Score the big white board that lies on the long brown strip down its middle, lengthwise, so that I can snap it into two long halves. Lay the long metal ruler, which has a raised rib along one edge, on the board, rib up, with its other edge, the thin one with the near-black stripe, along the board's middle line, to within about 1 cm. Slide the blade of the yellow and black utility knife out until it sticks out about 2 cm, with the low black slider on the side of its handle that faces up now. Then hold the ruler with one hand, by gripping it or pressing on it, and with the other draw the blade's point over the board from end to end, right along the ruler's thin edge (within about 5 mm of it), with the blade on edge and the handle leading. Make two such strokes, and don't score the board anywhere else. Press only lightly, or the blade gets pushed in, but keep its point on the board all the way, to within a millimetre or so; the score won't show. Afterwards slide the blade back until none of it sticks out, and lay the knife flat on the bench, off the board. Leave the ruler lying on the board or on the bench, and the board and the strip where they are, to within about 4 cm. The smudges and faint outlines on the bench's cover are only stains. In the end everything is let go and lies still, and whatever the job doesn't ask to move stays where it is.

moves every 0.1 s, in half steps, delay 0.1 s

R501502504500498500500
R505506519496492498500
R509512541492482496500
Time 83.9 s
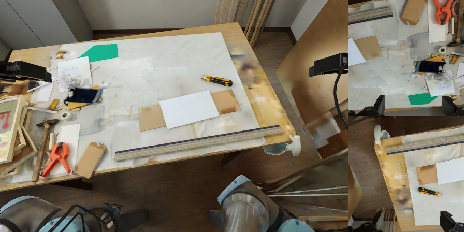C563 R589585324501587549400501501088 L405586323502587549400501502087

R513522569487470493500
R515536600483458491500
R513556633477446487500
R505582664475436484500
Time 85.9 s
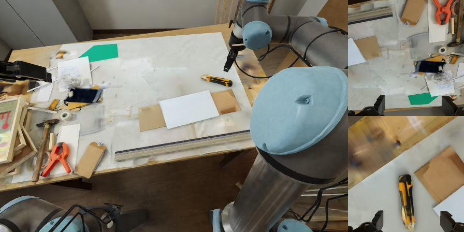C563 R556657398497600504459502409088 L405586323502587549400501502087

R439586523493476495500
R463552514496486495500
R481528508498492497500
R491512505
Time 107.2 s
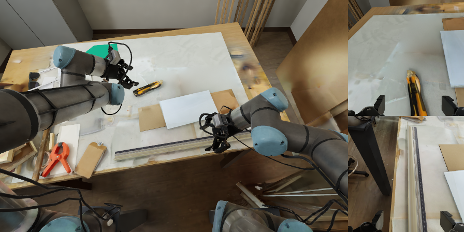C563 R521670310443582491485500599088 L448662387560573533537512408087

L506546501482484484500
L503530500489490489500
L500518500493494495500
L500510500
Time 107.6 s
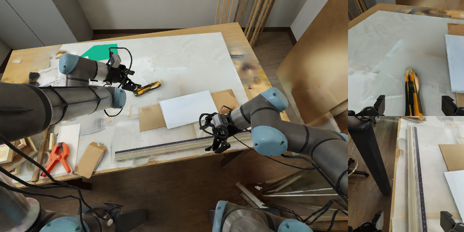C563 R521670310443582491485500599088 L449668387563571532545501410087

L500504500
hold
hold
hold
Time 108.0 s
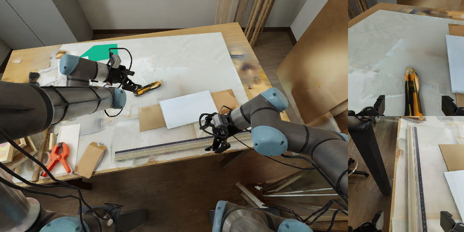C563 R521670310443582491485500599088 L449668387563571532545500411087

hold
hold
R500510500500500500460 L505510503500500500460
R500520500500500500460 L513518507500500500460
R500530500500500500460 L519526511500500500460
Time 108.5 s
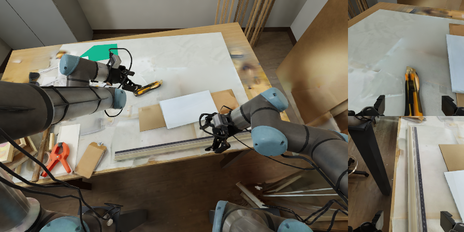C563 R521670310443582491485500599088 L449669387563571532546500411087

R499536498 L521530514
R499532498500500500461 L518524514500500500460
R499530498500500500476 L518524514500500500460
R499530498500500500488 L518522514500500500460
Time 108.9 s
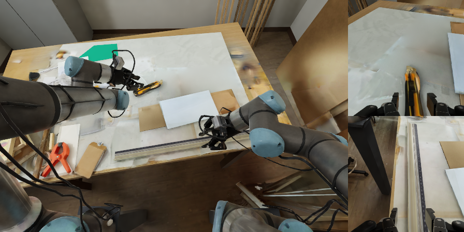C563 R521674310444582491485500599048 L451672388563571532546500411048

R499528498500498500488 L517520512500500500460
R499528498 L517520512502500499460
R500526500 L516520510502500499472
R500526500 L515518509502500499486
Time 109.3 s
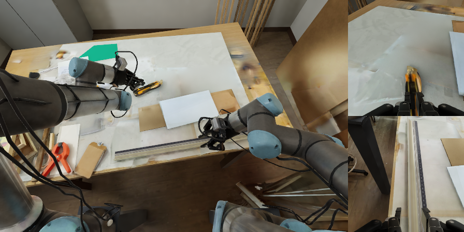C563 R521677310444582491484500599035 L453675389563571532546500411010

R502524499 L515516509500500500492
R500522497 L512516509
R500520497 L511514507
R499518498 L509514505
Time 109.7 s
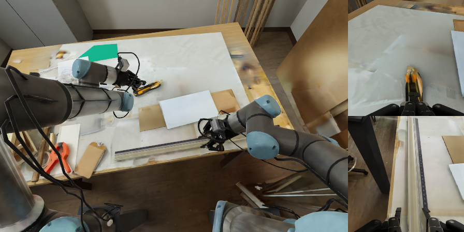C563 R521680310444582491484500599035 L455678390563571532546500411000

R500516500 L507514505
R500514500 L507512505
R500514500 L507510505
R499512498 L507508505
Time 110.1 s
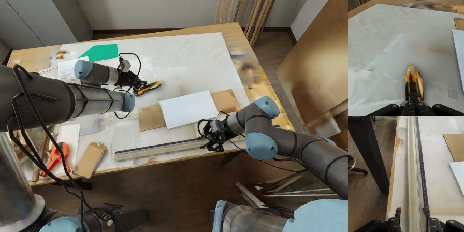C563 R521682310444582491484500599035 L455679391563571532546500411000

R500512497 L505508503
R500510497 L502508503
R500510497 L502506503
R500510500 L501506502
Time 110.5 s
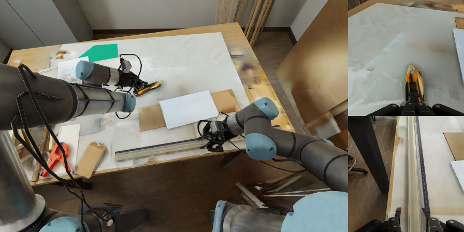C563 R521683310444582491484500599035 L456681391563571532546500411000

R500510500 L501506502
R500510500 L501506502
R500508500 L501506502
R500508497 L501508502
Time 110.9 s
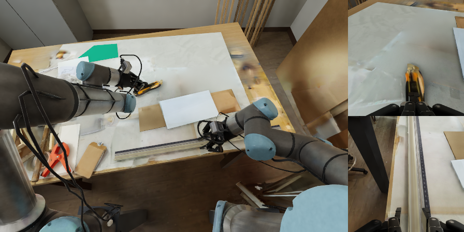C563 R521684310444582491484500599035 L456681391563571532546500411000

R500508497 L501508502
R500510497 L501508502
R500510500 L501506502
R500508500 L501506502
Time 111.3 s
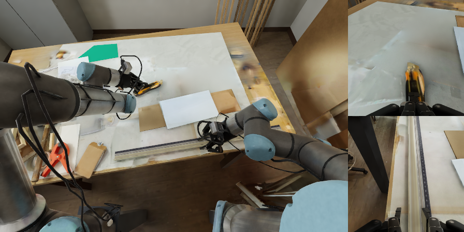C563 R521685310444582491484500599035 L456683391563571532546500411000

R500506500
R500504500
hold
hold
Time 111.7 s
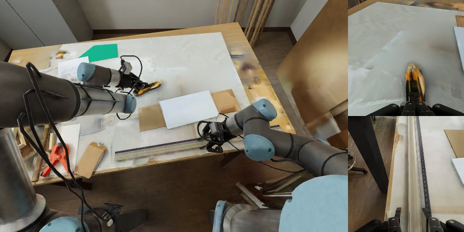C563 R521685310444582491484500599035 L456683391563571532546500411000

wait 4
R499500498500500500465 L505502503
R500500500500500500465 L513504507
R500500500500500500465 L519504511
L523504513
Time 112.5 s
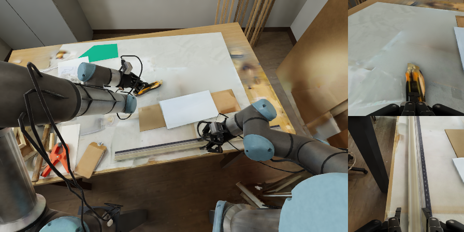C563 R521686310444582491484500599029 L457683392563571532546500411000

R500500500500500500478 L526504513
R500500500500500500491 L527504515
R502494496500500500491 L527504515
R503496498500500500491 L527504515
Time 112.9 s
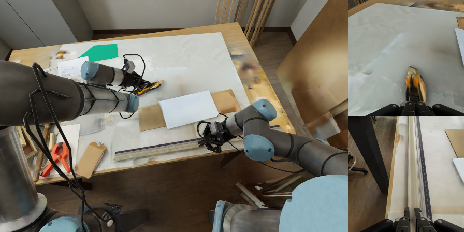C563 R521685310444582490484500599010 L460683393563571532546500411000

R503484500 L521504511
R501474502 L513504507
R503466510 L508504504
R505460519 L504504502
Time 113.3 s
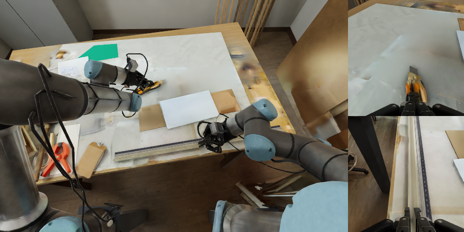C563 R521684309444582490484501599009 L462683395563571532546500411000

R508466529 L501492502
R511474537 L500482500
R515482542 L495474497500502500540
R517490545501498502491 L491466495500502500540
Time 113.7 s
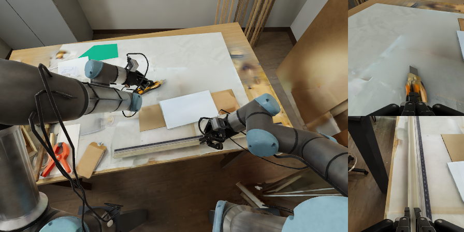C563 R522680312444582490484501599009 L463682395563571532546500411000

R519494546 L483468488502504499540
R519496546500496500491 L474476483500504500540
R520498548 L468484479500506500540
R520498548 L466490476500506500535
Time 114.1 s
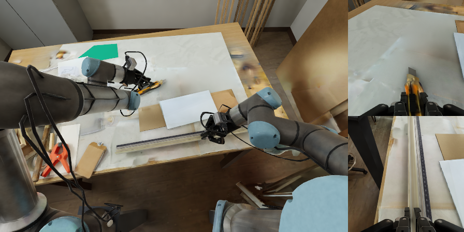C563 R524680317443582490483500599009 L461679393563571531545500410032

R520498548 L463492476500506500521
R520498548500496500491 L463494476500506500520
R520498548 L463494476500506500513
R520498548 L462496474500506500500
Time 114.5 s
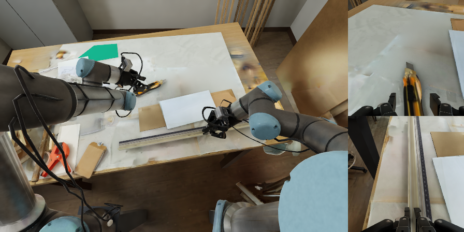C563 R526679323444582489482501598009 L457679391564571530542500409058

R520498548 L463500476502506499500
R520498548501498502491 L463504476502506499500
R520498548 L471514479
R520498548501496502491 L478522485
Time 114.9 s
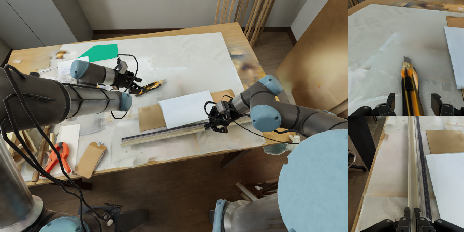C563 R529679328444582488480501598009 L453679388565571528540500408060

R520498548 L485530491
R520498548 L491538495
R520498548 L496542498
R520498548502498499491 L497544500
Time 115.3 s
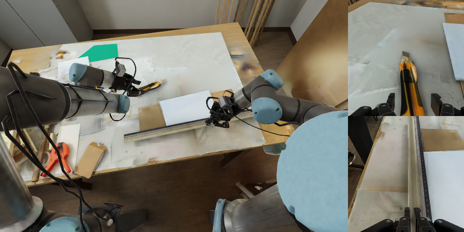C563 R531679333444582488479500598009 L451682386565571528539500408060

R520498548 L497534500
R520498548502496499491 L498522501
R520498548 L498512501
R519498546 L498506501
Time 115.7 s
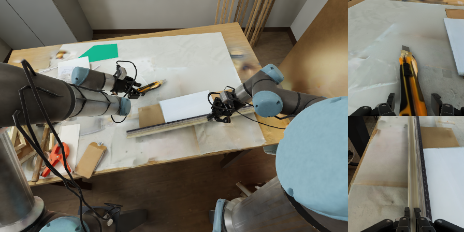C563 R533679339444582488478500598009 L450687386565571528539500408060

R517498538
R514498534
R515498532500498500491
R514498530
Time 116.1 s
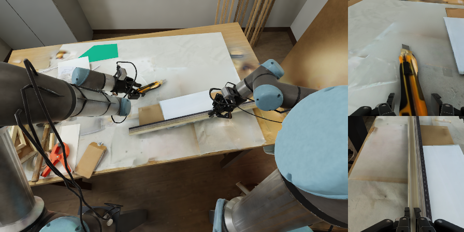C563 R535679344444582487477500597009 L450687386565571528539500408060

R514498530
R512498529
R512498529
R511498527500498500491
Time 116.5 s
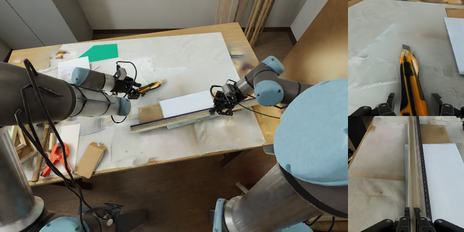C563 R536679347444582487476500597009 L450687386565571528539500408060

R509498521
R508500519
R508500517
R507500515
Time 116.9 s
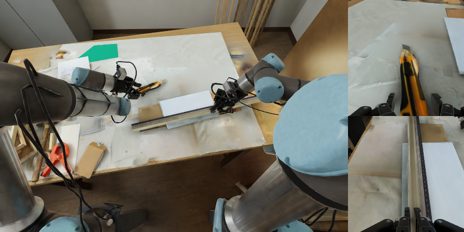C563 R537679349445582486476500597009 L450687386565571528539500408060

R507498515
R507498515
R507498515
R506498513
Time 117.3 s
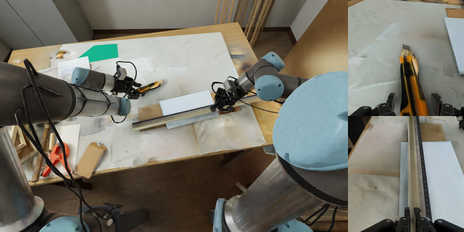C563 R538679351445582486475500597009 L450687386565571528539500408060

R506498511
R505500509
R505500509
R505502509
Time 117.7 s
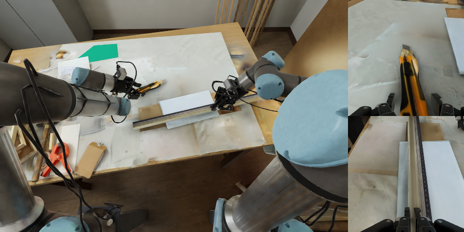C563 R538679352445582486475500597009 L450687386565571528539500408060

R505502509
R505502509500498500491
R505502509
R505502509
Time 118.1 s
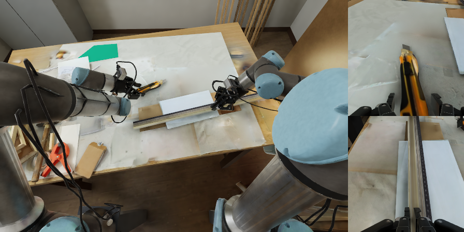C563 R539679353445582486475500597009 L450687386565571528539500408060

R505502509
R503502510
R503502510
R503500508
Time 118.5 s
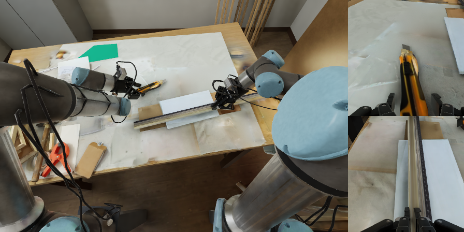C563 R539680354445582485475500597009 L450687386565571528539500408060

R502500506
R501500504
R501500504
hold
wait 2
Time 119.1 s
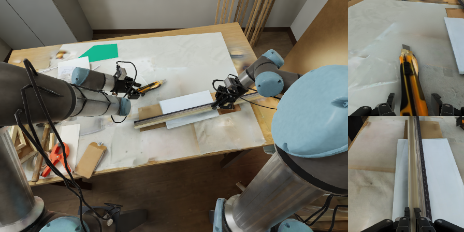C563 R539680354445582485475500597009 L450687386565571528539500408060

hold
hold
hold
R500504500 L503500500500502500460
R500510500 L503500500500502500460
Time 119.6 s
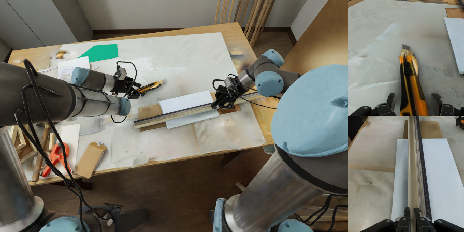C563 R540680355445582485475500597009 L450687386565571528539500408060

R498514501 L503500500500502500460
R500518503
R498522501 L501500502500502500460
R497522500 L501500502500502500460
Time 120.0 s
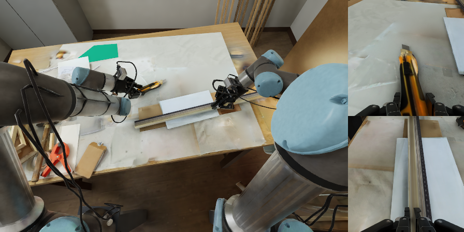C563 R540681355445582486475500597009 L450687386565571527538500408044

R499518498 L500500500500500500460
R499512498 L498500501500500500460
R499508498 L498490501
R499506498 L498478501
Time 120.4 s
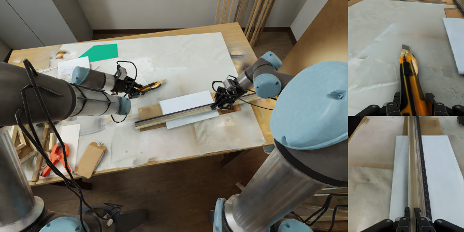C563 R540683355445582486475500597009 L451687386565571527538500407044

R499504498 L502468499492498499490
L505458496484496500490
L509456493470494498490
L513456490459492497490
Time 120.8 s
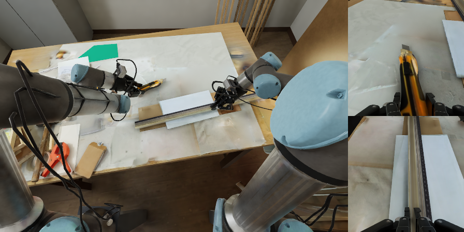C563 R539684355445582486475500597009 L451684386565571525538497408044

L519456488451492496490
L520456487445490495490
L522456485442490495490
L522454485439490494490
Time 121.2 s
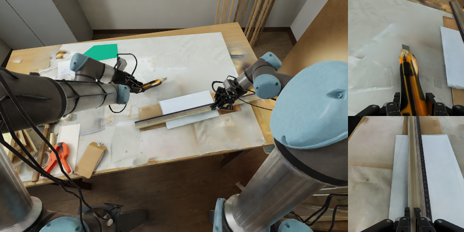C563 R539684355445582486475500597009 L453679385566574513541479411044

L522454483439488494490
L520456484439488494490
L517464486453492496490
L517466489456492496490
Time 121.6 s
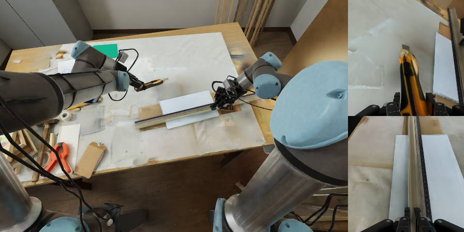C563 R539684355445582486475500597009 L455675383567574498544457421044

L515470490459492497490
L514472492460492498490
L513476490460494498490
L513476490462494497490
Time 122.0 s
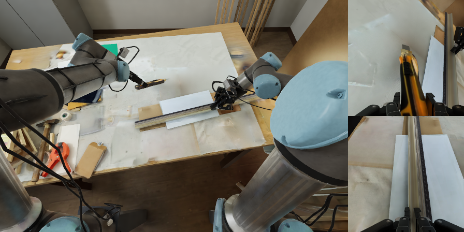C563 R539684355445582486475500597009 L457670382569571487546444431044

L513478490465494497490
L511480491468494498490
L509482493470494498490
L509484493473494498490
